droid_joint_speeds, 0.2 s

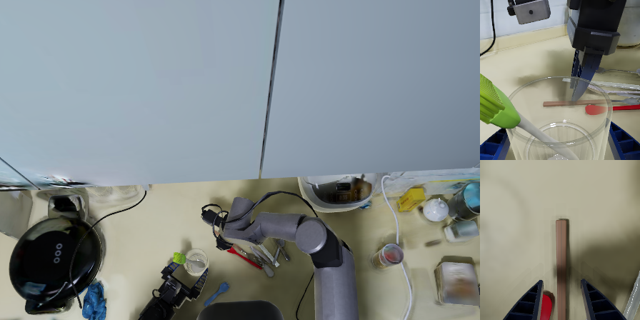R joints -94 -29 103 -77 88 -47 106, 416 -3 37, 13 16 -98, 80 -60 0, 33. L joints 25 19 -12 -103 -53 -31 34, 321 105 80, 78 -61 -11, -62 -79 0, 80. Camera 70 -25 1315, 46 -3 -89, -6 -100 0

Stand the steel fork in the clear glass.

[0.04, 0.00, 0.01, 0.01, 0.02, 0.05, 0.04, 0.77, 0.00, 0.00, 0.00, 0.00, 0.00, 0.00, 0.00, 0.29]
